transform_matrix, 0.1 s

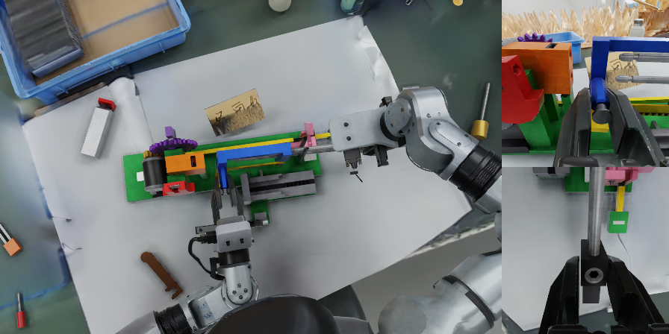R 262 -225 88, 3 17 -98, 98 -18 -1, 20. L 270 14 88, 99 -16 -1, -16 -98 -9, 14. Camera 155 4 824, 17 -5 -98, -30 -95 0
right matrix: 0.173 0.985 0.026 0.262 0.969 -0.175 0.174 -0.225 0.176 -0.005 -0.984 0.088; gripper: 0.020
left matrix: -0.007 -0.159 0.987 0.270 -0.089 -0.983 -0.159 0.014 0.996 -0.089 -0.008 0.088; gripper: 0.014

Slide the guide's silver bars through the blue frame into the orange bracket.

right matrix: 0.156 0.987 0.028 0.264 0.972 -0.158 0.175 -0.222 0.177 0.000 -0.984 0.088; gripper: 0.000
left matrix: -0.006 -0.158 0.987 0.270 -0.088 -0.984 -0.158 0.014 0.996 -0.088 -0.008 0.088; gripper: 0.000
